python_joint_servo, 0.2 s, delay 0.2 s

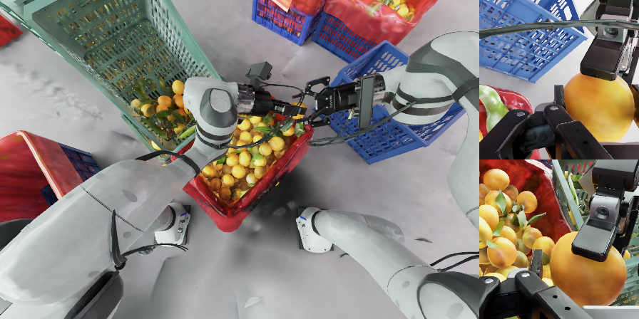R joints -8 -28 2 -139 70 86 22, 370 -162 480, -9 95 -31, 68 29 67, 74. L joints 20 -22 -61 -124 -104 130 -121, 370 -172 481, 8 -95 -31, -69 -28 67, 52. Camera 67 -2 915, 29 3 -96, 3 -100 -2
right.servo_j([-0.140, -0.486, 0.041, -2.426, 1.221, 1.497, 0.388])
right.gripper.move(0.074)
left.servo_j([0.349, -0.386, -1.059, -2.163, -1.821, 2.264, -2.106])
left.gripper.move(0.052)

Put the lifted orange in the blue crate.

right.servo_j([-0.138, -0.492, 0.042, -2.436, 1.231, 1.508, 0.385])
right.gripper.move(0.016)
left.servo_j([0.351, -0.385, -1.061, -2.162, -1.820, 2.265, -2.106])
left.gripper.move(0.012)
